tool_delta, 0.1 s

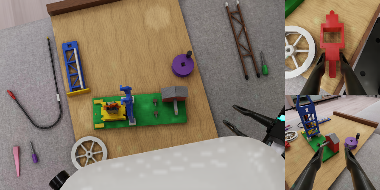R 188 628 82, -79 25 56, 58 0 81, 32. L -91 748 -57, 46 76 46, 70 0 -71, 20. Camera 781, 0 98 20, 100 0 0

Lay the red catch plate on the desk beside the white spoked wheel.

R500500500500500500499 L498500502500500500480
